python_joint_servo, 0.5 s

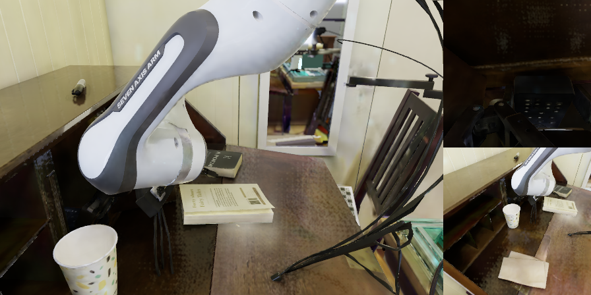R joints 7 41 -12 -104 45 174 -37, 744 -110 25, 50 -6 -86, 12 99 0, 68. Camera 443 396 428, 7 -91 -41, -100 -8 0
arm.servo_j([0.114, 0.716, -0.208, -1.815, 0.784, 3.039, -0.641])
arm.gripper.move(0.068)

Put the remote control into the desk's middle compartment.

arm.servo_j([-0.038, 0.581, -0.038, -1.961, 0.813, 3.072, -0.859])
arm.gripper.move(0.067)
